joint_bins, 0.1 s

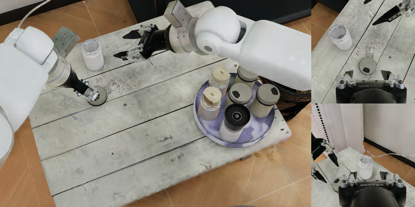R joints -6 60 -38 72 57 -31 -10, 706 6 437, 57 59 -57, 72 -69 0, 60. L joints -39 -72 118 -59 -94 24 35, 649 127 379, 17 -29 -94, -87 -49 -1, 73. Camera 123 156 1265, 42 -18 -89, -39 -92 0

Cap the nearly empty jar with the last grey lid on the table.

129 130 127 125 128 128 128 153 128 128 128 128 128 128 128 186
